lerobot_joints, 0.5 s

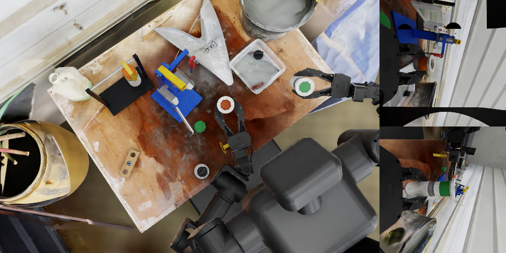R joints 79 -37 -41 -123 -22 -36 38, 248 -306 159, 66 67 -33, 75 -55 38, 50. L joints 3 28 -65 -116 5 -12 54, 334 -53 155, 97 -25 6, -25 -95 17, 46. Camera 226 175 1210, 10 -7 -99, -57 -82 0
{"right_j1.pos": 79.0, "right_j2.pos": -36.9, "right_j3.pos": -40.9, "right_j4.pos": -122.9, "right_j5.pos": -22.4, "right_j6.pos": -36.3, "right_j7.pos": 37.9, "right_grip.pos": 46, "left_j1.pos": 3.4, "left_j2.pos": 27.6, "left_j3.pos": -65.4, "left_j4.pos": -116.3, "left_j5.pos": 4.8, "left_j6.pos": -12.2, "left_j7.pos": 53.7, "left_grip.pos": 42}

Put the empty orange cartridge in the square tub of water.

{"right_j1.pos": 79.1, "right_j2.pos": -36.9, "right_j3.pos": -40.9, "right_j4.pos": -122.9, "right_j5.pos": -22.4, "right_j6.pos": -36.3, "right_j7.pos": 37.9, "right_grip.pos": 7, "left_j1.pos": -2.6, "left_j2.pos": 28.8, "left_j3.pos": -67.9, "left_j4.pos": -118.0, "left_j5.pos": 10.1, "left_j6.pos": -4.6, "left_j7.pos": 41.3, "left_grip.pos": 0}
